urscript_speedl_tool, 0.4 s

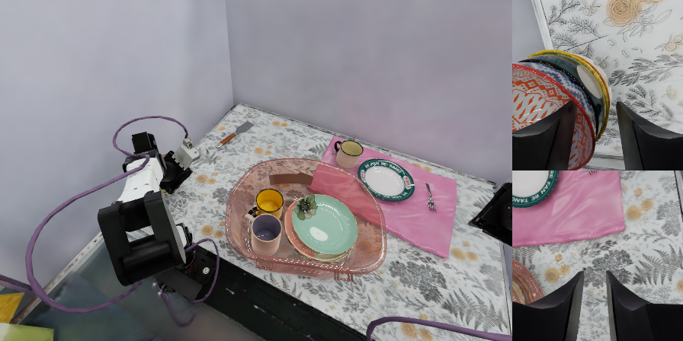R 500 472 243, 43 72 55, 75 6 -66, 21. L -277 642 486, 13 80 59, 72 33 -61, 42. Camera 726, 0 77 64, 100 -1 0

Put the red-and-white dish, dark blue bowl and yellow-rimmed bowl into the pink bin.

speedl(in_tool([0.003, 0.022, 0.017, -0.03, 0.01, 0.06]), a=5) # right
rq_move(193) # right
speedl(in_tool([0.000, 0.001, 0.001, 0.00, 0.00, 0.00]), a=5) # left
rq_move(136) # left
